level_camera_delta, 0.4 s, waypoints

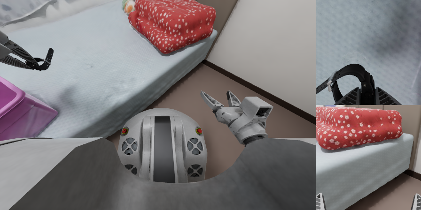R 282 361 252, 0 34 94, 100 -1 0, 119. L -581 272 351, -26 91 31, -53 14 -84, 18. Base. Head 0 62. Camera 482, 0 89 46, 100 0 0

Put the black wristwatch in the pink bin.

R500500500 L415464375509460492486 B500500500
